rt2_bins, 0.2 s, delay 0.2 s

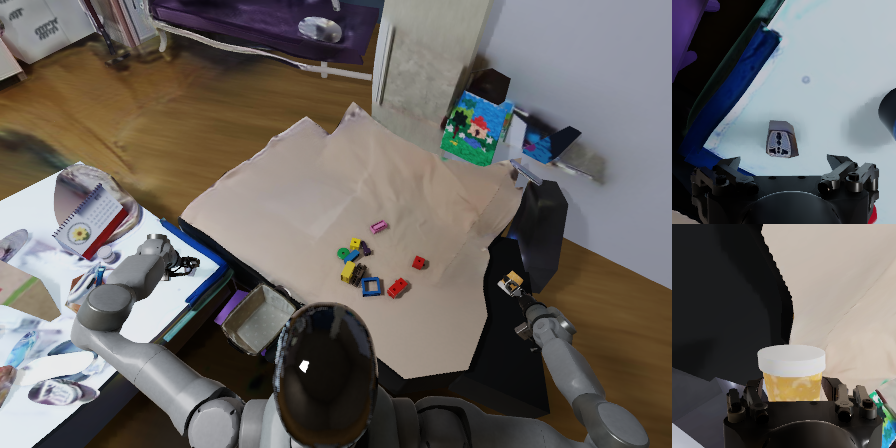R 531 -619 40, 84 0 -55, 34 78 52, 64. L 581 580 -11, 36 8 -93, -9 99 5, 95. Camera -92 -14 1265, 57 2 -82, 3 -100 0

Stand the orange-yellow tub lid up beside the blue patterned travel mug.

0 151 185 139 195 127 95 196 128 128 128 128 128 128 0
